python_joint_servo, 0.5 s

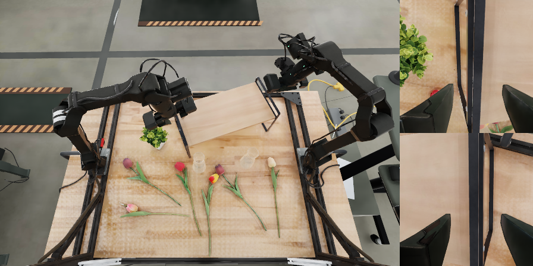R joints -62 86 80 -71 -15 11, 252 -285 209, 10 35 -93, 31 -90 -30, 44. L joints 17 103 99 -75 -2 -92, 118 105 210, 11 -20 -97, 33 -92 22, 44. Camera -255 12 917, 41 0 -91, 0 -100 0
right.servo_j([-1.087, 1.492, 1.393, -1.231, -0.264, 0.188])
right.gripper.move(0.044)
left.servo_j([0.301, 1.795, 1.732, -1.305, -0.043, -1.603])
left.gripper.move(0.044)

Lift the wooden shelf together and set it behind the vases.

right.servo_j([-1.116, 1.490, 1.500, -1.348, -0.271, 0.158])
right.gripper.move(0.045)
left.servo_j([0.299, 1.799, 1.855, -1.424, -0.042, -1.605])
left.gripper.move(0.045)
